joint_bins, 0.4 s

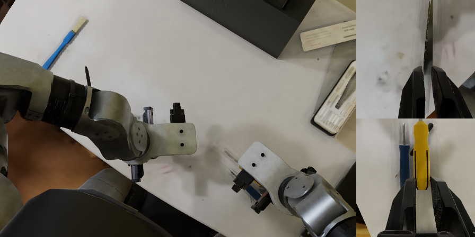R joints -59 -48 93 6 44 32 16, 217 -120 42, 5 24 -97, 98 -21 0, 13. L joints -50 44 -83 -8 -74 48 26, 177 69 40, 14 -19 -97, -82 -57 -1, 8. Camera 111 -10 845, 16 9 -98, 50 -86 0

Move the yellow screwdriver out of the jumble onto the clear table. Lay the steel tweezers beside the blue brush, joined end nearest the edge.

146 150 88 119 190 173 53 0 142 165 138 125 122 107 119 0
